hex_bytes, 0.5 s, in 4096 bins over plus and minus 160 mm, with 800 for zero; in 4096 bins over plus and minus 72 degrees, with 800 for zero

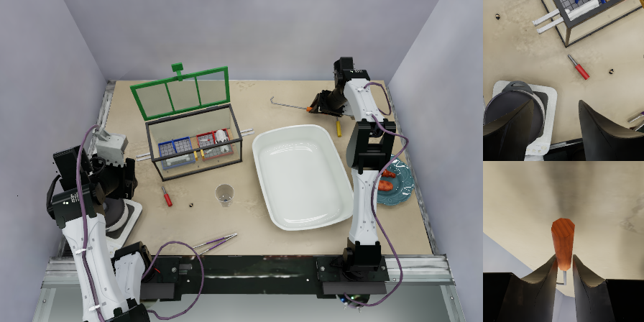R 269 921 710, -15 96 25, -20 21 -96, 16. L -308 755 346, 13 70 70, 98 0 -19, 50. Camera 976, 0 88 47, 100 0 0

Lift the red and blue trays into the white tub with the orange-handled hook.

4B997D37497487F5CDFFF8008008008008008006DC
